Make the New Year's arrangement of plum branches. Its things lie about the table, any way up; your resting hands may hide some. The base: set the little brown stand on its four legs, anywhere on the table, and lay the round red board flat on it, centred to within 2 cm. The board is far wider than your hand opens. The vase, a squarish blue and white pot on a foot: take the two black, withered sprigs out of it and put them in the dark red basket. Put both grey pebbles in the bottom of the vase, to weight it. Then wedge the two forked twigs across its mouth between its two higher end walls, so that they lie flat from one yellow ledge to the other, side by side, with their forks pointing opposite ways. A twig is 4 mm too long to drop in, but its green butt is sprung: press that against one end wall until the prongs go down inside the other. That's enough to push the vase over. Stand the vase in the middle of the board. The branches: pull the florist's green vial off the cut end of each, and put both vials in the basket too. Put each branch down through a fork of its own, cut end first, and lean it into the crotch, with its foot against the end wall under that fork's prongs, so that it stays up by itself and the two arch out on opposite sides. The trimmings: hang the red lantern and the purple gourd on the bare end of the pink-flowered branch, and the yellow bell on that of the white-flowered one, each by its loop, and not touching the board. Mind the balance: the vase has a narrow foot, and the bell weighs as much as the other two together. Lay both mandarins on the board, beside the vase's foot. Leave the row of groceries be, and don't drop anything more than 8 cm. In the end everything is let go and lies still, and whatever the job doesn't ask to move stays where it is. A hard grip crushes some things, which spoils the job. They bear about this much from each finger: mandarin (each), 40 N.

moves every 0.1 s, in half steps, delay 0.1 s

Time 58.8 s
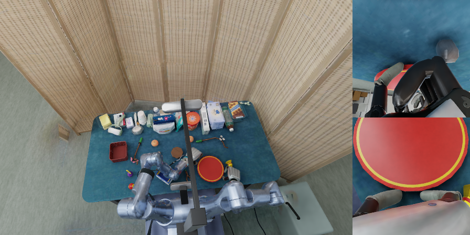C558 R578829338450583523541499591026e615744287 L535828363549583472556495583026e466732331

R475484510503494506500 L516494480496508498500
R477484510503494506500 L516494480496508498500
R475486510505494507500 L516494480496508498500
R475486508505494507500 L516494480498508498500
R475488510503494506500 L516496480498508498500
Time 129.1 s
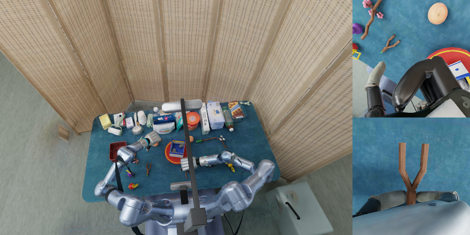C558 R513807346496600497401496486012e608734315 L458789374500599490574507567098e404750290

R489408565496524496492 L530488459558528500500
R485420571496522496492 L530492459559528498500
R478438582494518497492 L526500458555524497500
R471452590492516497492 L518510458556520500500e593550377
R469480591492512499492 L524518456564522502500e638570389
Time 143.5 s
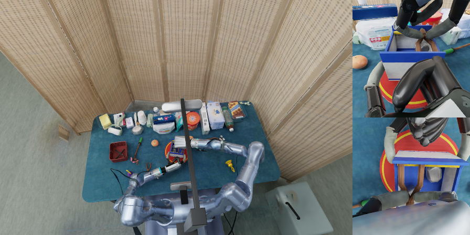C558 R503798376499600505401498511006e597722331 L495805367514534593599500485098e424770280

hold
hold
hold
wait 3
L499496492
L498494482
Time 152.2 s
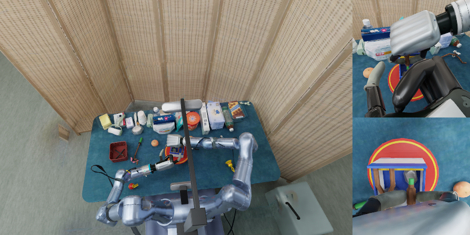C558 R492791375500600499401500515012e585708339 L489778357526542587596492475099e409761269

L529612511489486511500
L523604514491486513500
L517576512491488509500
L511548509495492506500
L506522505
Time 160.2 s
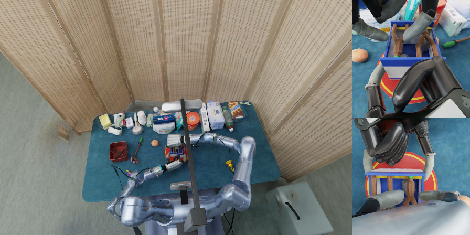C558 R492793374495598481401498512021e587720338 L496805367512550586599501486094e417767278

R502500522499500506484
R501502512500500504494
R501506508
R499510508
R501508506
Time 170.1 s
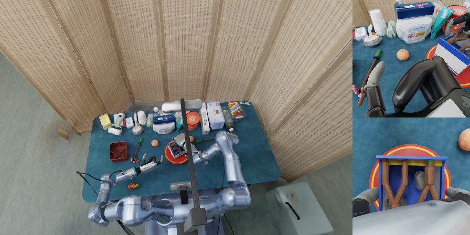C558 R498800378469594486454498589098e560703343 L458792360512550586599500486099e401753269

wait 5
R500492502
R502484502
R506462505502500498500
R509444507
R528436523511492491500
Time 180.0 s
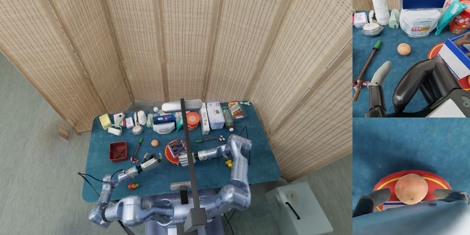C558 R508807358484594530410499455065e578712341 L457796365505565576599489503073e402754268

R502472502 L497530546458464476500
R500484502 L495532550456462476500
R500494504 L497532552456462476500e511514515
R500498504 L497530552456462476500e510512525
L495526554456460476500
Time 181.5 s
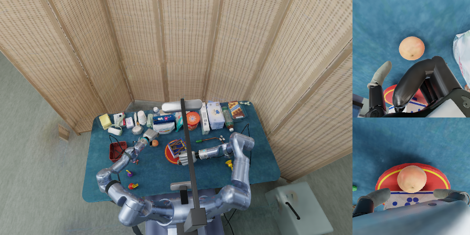C558 R508804358484594530410499456065e579707341 L454818398532594486540500592073e405739308

L496500502
L496500502
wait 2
L498504502
L496510502
L498524502
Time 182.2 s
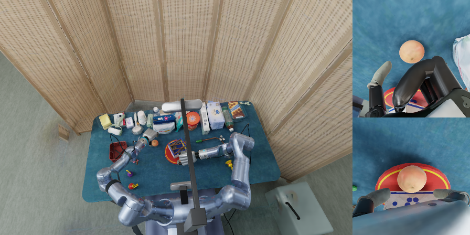C558 R508804358484594530410499456065e579707341 L453819398531594487540500592073e406739309

L500534502
L500536500
L500536500
L500528500
L502518500
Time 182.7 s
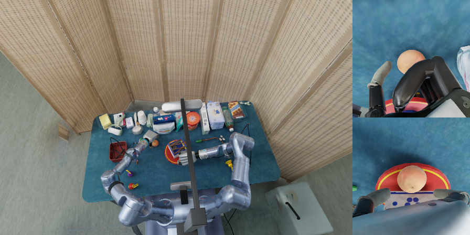C558 R508804358484594530410499456066e579707341 L453827399531594487540500591073e409745308

L502508500
hold
L500500500500500500460
L498500500500500500460
L500500500500500500460
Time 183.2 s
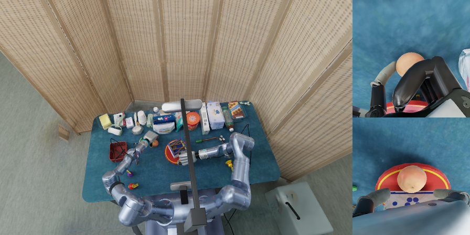C558 R508804358484594530410499456066e579707341 L453828399531594487540500592046e410747307

L500502500500500500460
L498500500500500500460
L500500500500500500460
L500492500
L500482500
L500464500
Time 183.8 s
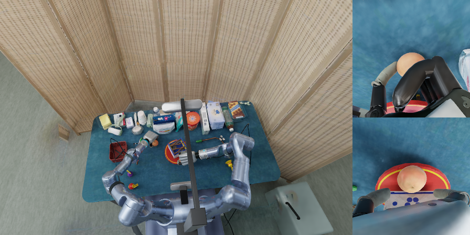C558 R508804358484594530410499456066e579707341 L452827399531594486540500592046e409745308

L502450500
L502456502e482444520
L500470502e490452519
L496488500501504506490
L496496500
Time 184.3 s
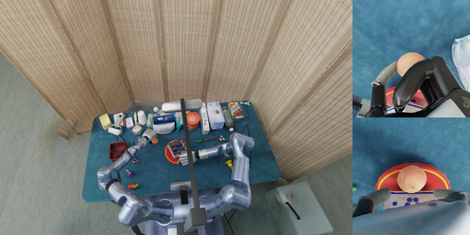C558 R508804358484594530410499456066e579707341 L453818399531594487540500592046e406736311

hold
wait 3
L518492500500508500490
L532488497502516500490
L565474494502532498490
L591464495502544496490
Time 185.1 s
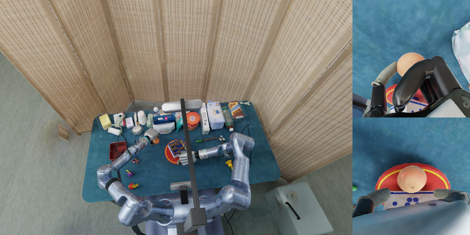C558 R508804358484594530410499456066e579707341 L459816398530594483551499586046e407735313

L609458495505552494490
L609460493505554494490
L590482489502540496490
L563504490500524498490
L533526491500512498490
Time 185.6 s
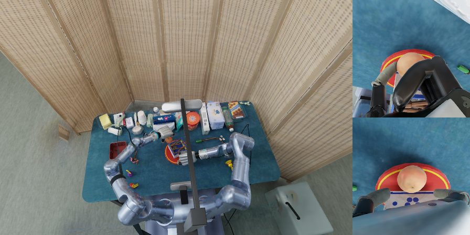C558 R508804358484594530410499456066e579707341 L483809395524594475580496560046e414736319

L517532492e519538494
L505526494
L502512498
L500504500
hold
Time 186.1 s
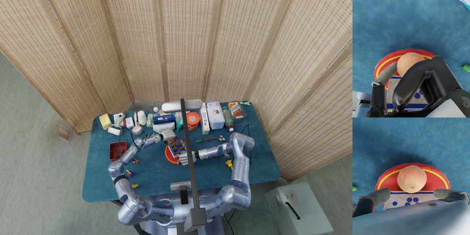C558 R508804358484594530410499456066e579707341 L485814394524594475581495558046e418741319

L500502500500498500529
L500502500500498500529
L500502500500500500522
L500502500498500500506
hold
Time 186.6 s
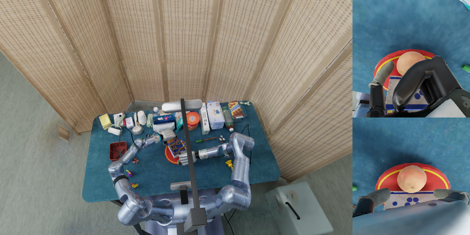C558 R508804358484594530410499456066e579707341 L485814394524594475581495559064e417741318

hold
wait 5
L498490502
L498480502
L491460507502496500500
L485448509502492498500
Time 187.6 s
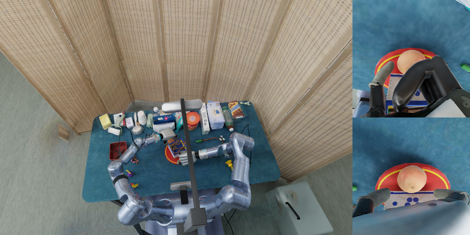C558 R508804358484594530410499456066e579707341 L485810395525593474580495560064e415739318

L465460513503474494500
L447480511501456488500
L439498508499444486500
L439506506500438484500
L437512504500436482464
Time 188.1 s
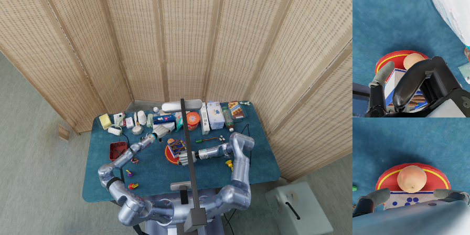C558 R508804358484594530410499456066e579707341 L472805398543590489548487587064e407738311

L439514504498436480464
L443516504498436478487
L443516506498434478500
L443520504496434478500e530552485
L443518504498434478500e539550494
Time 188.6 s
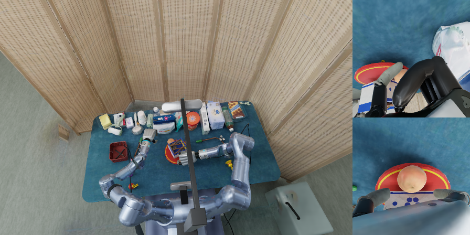C558 R508804358484594530410499456066e579707341 L456810400557580518488486598030e410750303

L441520506498434480500
L443522506496434480500
L443522508496436480500
L445520507498438480500
L439522506498434482500
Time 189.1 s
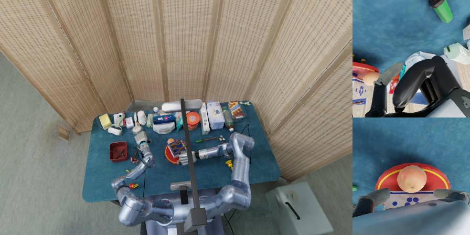C558 R508804358484594530410499456066e579707341 L439815402549569553429496571030e425759307

L439524504496432481500
L441526502496436481500
L441526502496438481500
L456520500495454487500
L470514499497470494500
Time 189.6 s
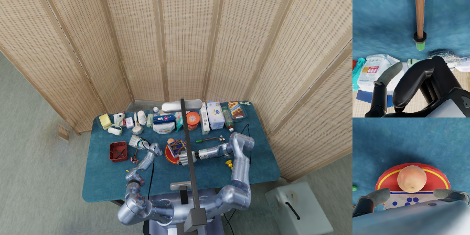C558 R508804358484594530410499456066e579707341 L427820404529565571405510530030e438758315

L486508499498484496500
L496504498
hold
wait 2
L500506500
L500510500
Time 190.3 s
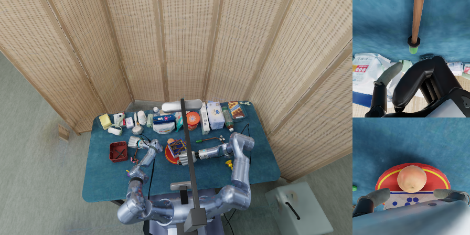C558 R508804358484594530410499456066e579707341 L425821404525565572403511523030e443756318

L502524500500502502500
L502534500500502504500
L502538498500502504500
L500536500500502504500
L498528500
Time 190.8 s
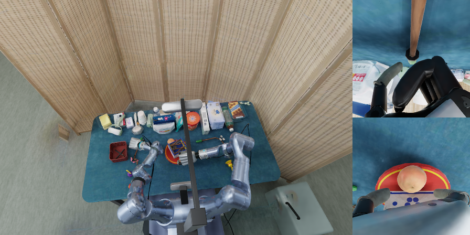C558 R508804358484594530410499456066e579707341 L425829404524565572403510523030e447756319

L498518500500502504500
L500508500
L502504498
L500500500500502500469
L500500500500502500469
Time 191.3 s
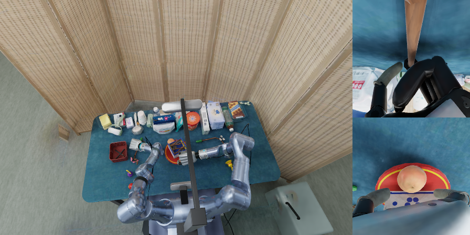C558 R508804358484594530410499456066e579707341 L425831404524565572403509524015e451756319

L500498502500500500488
L500498502500500500488
L500500500500500500488
L498488500
L500476500
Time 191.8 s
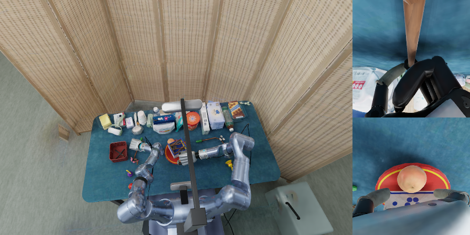C558 R508804358484594530410499456066e579707341 L425831403524566571403509525015e449756319

L500454504
L500438504
L500446504
L500462502e489504493
L500484500e499506494
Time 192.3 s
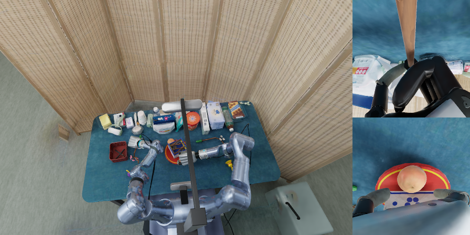C558 R508804358484594530410499456066e579707341 L425819404524566571403508525015e443757318

L502496500
L504502498
hold
hold
L509494495499504508490
L515488491498510516490
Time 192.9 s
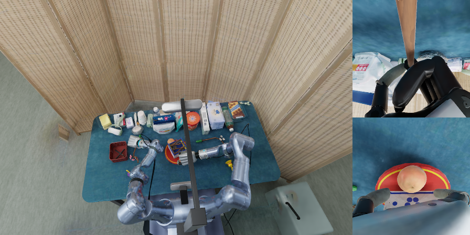C558 R508804358484594530410499456066e579707341 L425818403523566572403506525015e443758316

L528478483497522532490
L537468474497530546490
L543470472499536550490
L541474474497538550490e483510486
R494482501498502500460 L537478476499540552490e475502491
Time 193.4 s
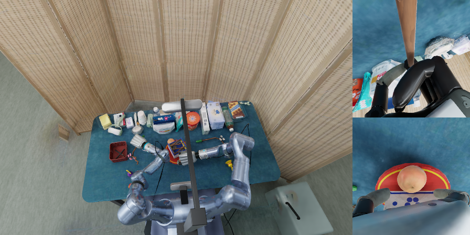C558 R508804358484594530410499456066e578704341 L433811397514575565418472549015e442762312

R490464503496504500460 L528474481503544555490
R477424510494508499480 L524480478501544552490
R469396511490514497500 L522486480501542550490
R458380516490516497500 L520488480503542549490
R458380516488516497500 L518490480505542549490
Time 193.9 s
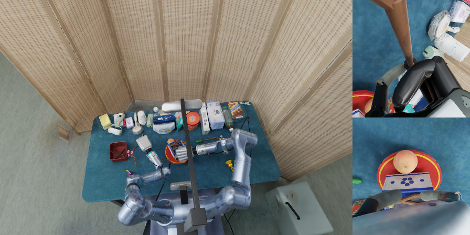C558 R502784360489597522406498465027e575688336 L440806393503577564463442572015e434763308

R454380517484518498500 L516492480505542551490
R448384519484518498500 L516492478505542553490
R440390520480518498500 L512492477507542553490
R433394523476520500500 L510494479507542551490
R423406526472522499500 L508494479507540551490
